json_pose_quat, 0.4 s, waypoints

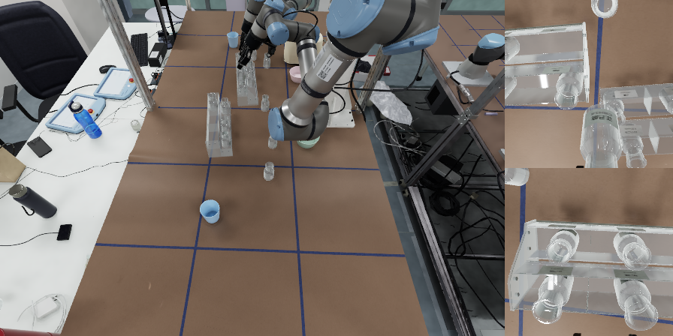R 473 -244 206, 34 4 -94, -12 99 -1, 48. L 463 -14 274, 50 0 -87, 2 100 0, 37. Camera 367 1110 1000, 2 -58 -82, -100 -3 -1
{"right": {"position": [0.473, -0.244, 0.206], "rotation": [0.172, -0.062, 0.983, 0.007], "gripper": 0.048}, "left": {"position": [0.463, -0.014, 0.274], "rotation": [0.259, 0.008, 0.966, 0.000], "gripper": 0.037}}

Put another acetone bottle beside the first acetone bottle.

{"right": {"position": [0.475, -0.315, 0.204], "rotation": [0.172, -0.042, 0.984, 0.004], "gripper": 0.049}, "left": {"position": [0.467, -0.120, 0.265], "rotation": [0.259, 0.008, 0.966, -0.001], "gripper": 0.000}}
